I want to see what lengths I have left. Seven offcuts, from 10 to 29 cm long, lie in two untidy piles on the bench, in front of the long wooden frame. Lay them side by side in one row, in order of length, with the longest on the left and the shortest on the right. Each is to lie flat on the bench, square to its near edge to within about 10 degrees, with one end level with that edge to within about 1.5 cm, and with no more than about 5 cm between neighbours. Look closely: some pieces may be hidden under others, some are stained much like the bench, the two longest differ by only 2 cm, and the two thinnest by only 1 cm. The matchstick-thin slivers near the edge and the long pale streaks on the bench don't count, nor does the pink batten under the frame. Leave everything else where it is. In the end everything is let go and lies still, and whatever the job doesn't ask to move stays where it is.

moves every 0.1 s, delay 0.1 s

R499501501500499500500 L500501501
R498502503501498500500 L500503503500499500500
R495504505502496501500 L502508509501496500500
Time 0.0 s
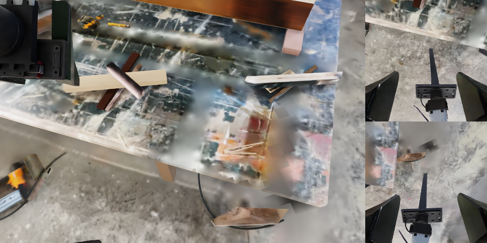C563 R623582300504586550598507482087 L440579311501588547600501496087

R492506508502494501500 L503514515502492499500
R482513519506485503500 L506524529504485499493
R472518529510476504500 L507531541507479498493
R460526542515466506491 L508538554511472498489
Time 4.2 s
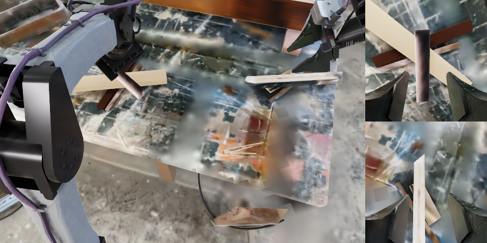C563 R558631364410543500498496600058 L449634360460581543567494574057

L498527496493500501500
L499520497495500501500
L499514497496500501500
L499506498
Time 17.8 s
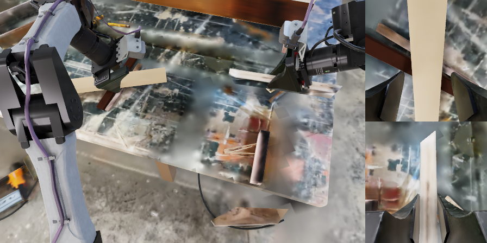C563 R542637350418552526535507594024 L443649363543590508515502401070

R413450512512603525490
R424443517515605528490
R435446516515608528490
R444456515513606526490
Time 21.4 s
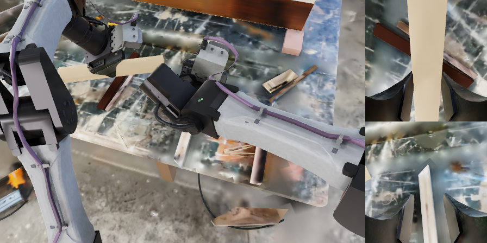C563 R510635345527544585588524459044 L443638364541589517515512402039

R596504517476517513494
R595503513475516515493
R589499510475516517500
R585496508475515518495
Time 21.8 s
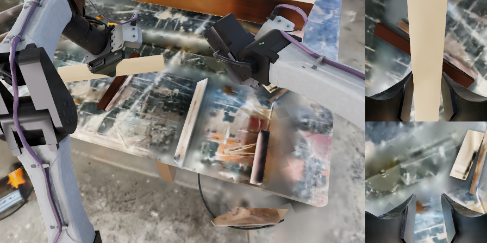C563 R543639357541563567572522435037 L443638365541589518515512402039

R581492509476515519500
R568504507480510515500
R557528498479505510500
R534540485479498506500
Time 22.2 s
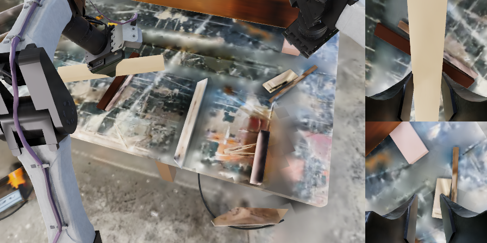C563 R573633368542576550552525418033 L443638365541589518515512402039

R514533486484494505500
R499517488490492504500
R495512489492493503500
R492509490493494503500
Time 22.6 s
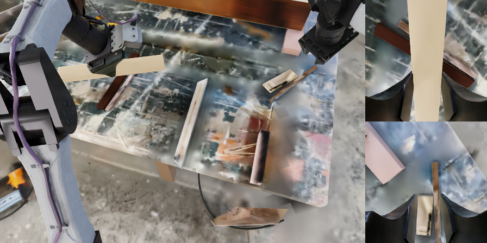C563 R583641366541582540550516415033 L443638365541589518515512402039

R493507492495494503500
R493506492495495503500
R493506492495495503500
R494506492495495503500
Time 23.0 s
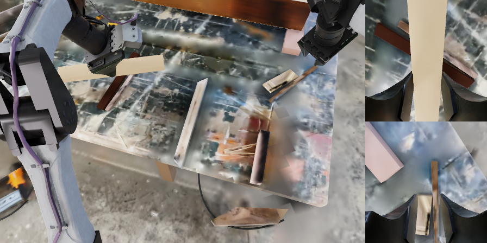C563 R582642366541582540551516415033 L443638365541589518515512402039

R494506492495496503500
R495505492496496502500
R497503494497498502500
R498501496
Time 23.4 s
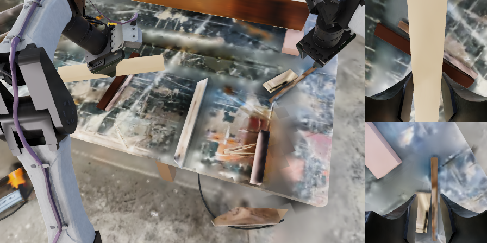C563 R581644365538584538553513416033 L443638365541589518515512402039

R498494500
R500493501
R500493501
R500493501
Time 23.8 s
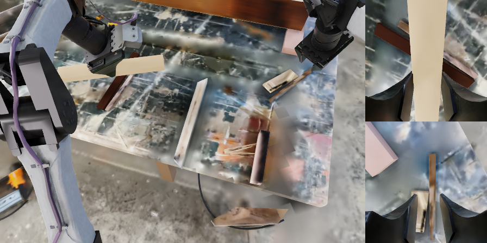C563 R581645364537585537554513417033 L443638365541589518515512402039

R500493501
R500493501
R500493501
R500493501
R500493502
R500494502
R500493502
R500494502
R500494502
R500495502
R501497501
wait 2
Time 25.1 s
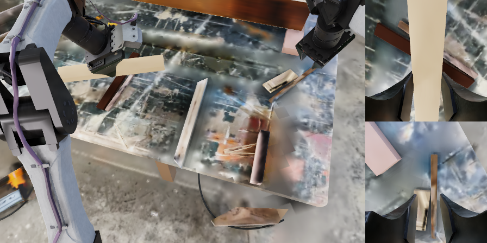C563 R581643364536585538554514417033 L443638365541589518515512402039

R501502499
R501502499
R501502499
R501508498498500499500 L503493499502500500490
R501515498497500499500 L506486498504500500490
R501525496495500498500 L516483493504489497490
R502535494493500498500 L525479487504478495490
R502543493491500498500 L543472481505465492490
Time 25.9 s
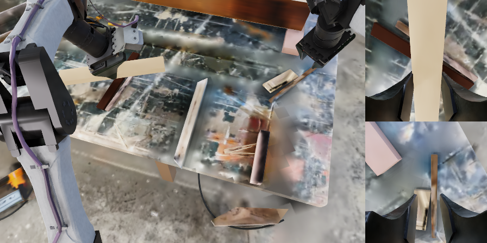C563 R581643364536585538554514417033 L444640363541589518520510402039

R502551491489500497500 L556465483508455490490
R502552491489500497500 L562466486510449488490
R502552491489500497500 L562470489510444487490
R502544492490500498500 L558475491510441486490
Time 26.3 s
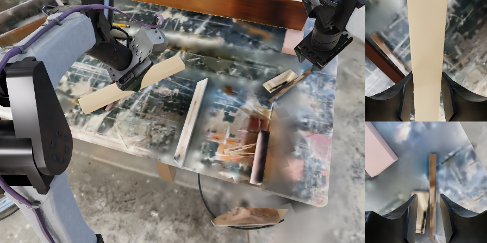C563 R581646364537586536554512417033 L462637351537588530553507416039

R502537493492500498500 L555477492510440486490
R501534494493500498500 L542481496510445486490
R501531495494500498500 L530484501511450487490
R501531495493500498500 L515497504507463493490
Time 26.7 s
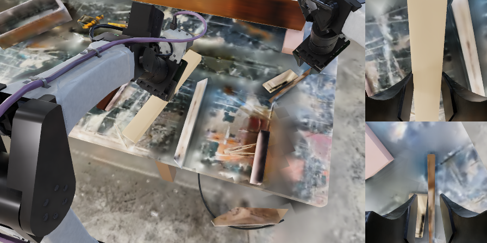C563 R581648363537586535554510416033 L481637343525585546586502449039

R501531494493500498500 L506510504502475498490
R501528495494500499500 L500516505500485500490
R501520494495500499500 L498525504498490502490
R501509496 L499521503498494502490
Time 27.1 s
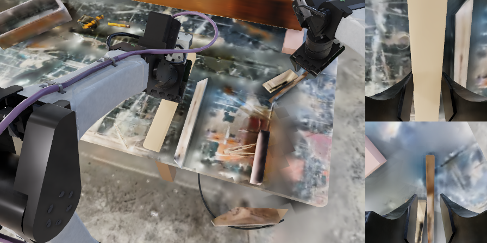C563 R581654363538587531554506416033 L483641342515586548595500470039

R501505497 L500512504500496501490
R501504497499500500467 L501502505503497500490
R501504497499500500467 L502497506505497500490
R501504498499500500483 L502496507505497500490
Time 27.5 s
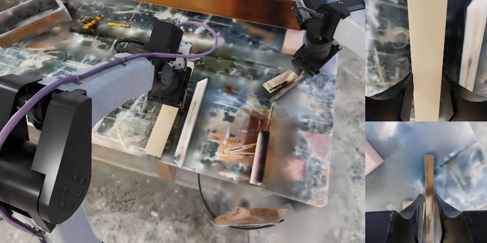C563 R581655363539587531554506416014 L483646341513589544596500472039

R501503498499500500490 L502496507505498500490
R500503498499500500490 L502496506505498499490
R500503498499500500490 L502496506505498499490
R500503498 L501497505504498500490
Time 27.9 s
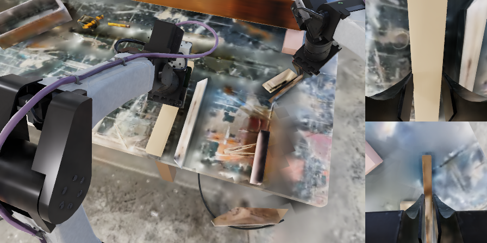C563 R581655363539587531554505416011 L483646342512588545596501473039

R500503498 L500498502
R500498499500500500490
R500493500501500500490
R500479502504500501490 L499498499
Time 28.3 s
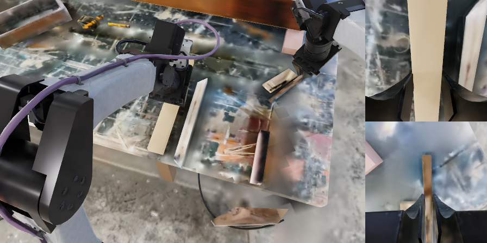C563 R581655363539587531554505416011 L483646343511587548597502474039

R499466504507500502490 L500497500
R499458505509500502490 L499506498498500500490
R498450507510500502490 L498516496495500501490
R498448510512500503490 L498519495495500502490
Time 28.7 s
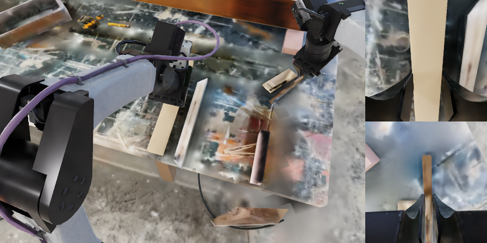C563 R581655361539587530554505416011 L483646343511587548597502474039

R497448511512500503490 L498522494494500502490
R497452510511500503490 L498516496495500501523
R498459509509500502490 L499508498497500500523
R498463509509500502490 L500505498498500500522
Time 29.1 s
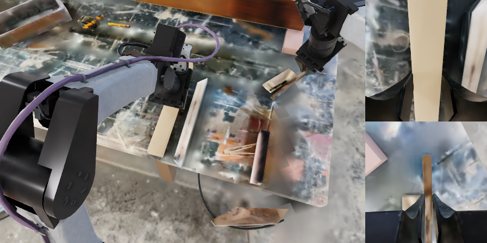C563 R581651362538587533554508416011 L483648342510588546597502475049

R498464509509500502490 L499505498
R498464509509500502490 L500499499499500500500
R498464509509500502490 L500494499501501499500
R498466508508500502490 L500478503505501498500
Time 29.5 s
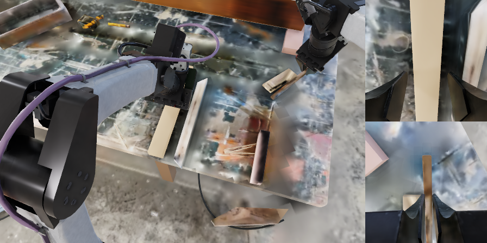C563 R581649362538586534554509416011 L483648342511588546597502475061

R498474507506500502490 L500462507510501496500
R499485505504500501490 L493457517510502496500
R499496502 L486461526508502497500
R500503499 L473477541503504500500
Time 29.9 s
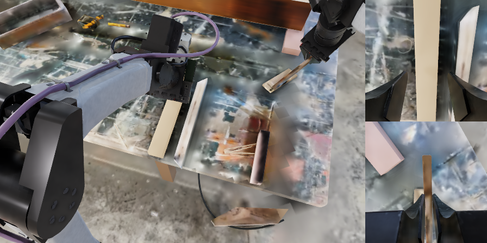C563 R580641365536584540554516417011 L483639345513583554597501475061

R500504498 L462486553500506502500
R500504498 L456500557495509504500
R500504498 L455513552491512506500
R500504498 L457519547489513506495
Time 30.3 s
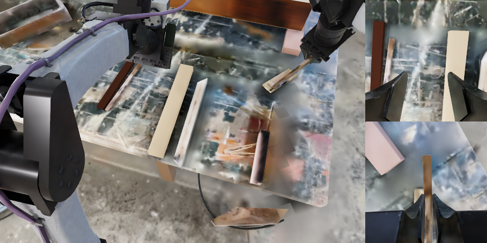C563 R580641365536584540554516417011 L470630366512578562597504477061

R500504499 L459520545489514505495
R500504499 L465524537489512503500
R500504499 L470529528489511502500
R500504499 L481533511488509501500
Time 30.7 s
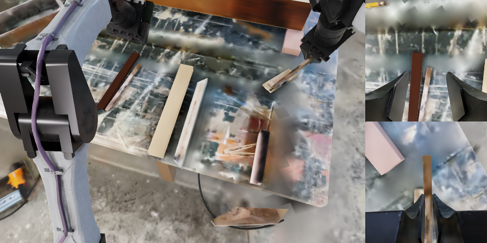C563 R580641365536584540554516417011 L456631386511579561596509472057

R500503499 L489532502489508500500
R500504499 L495528494489507499500
R500504499 L497522493491506499500
R500504499 L498519492492505499500
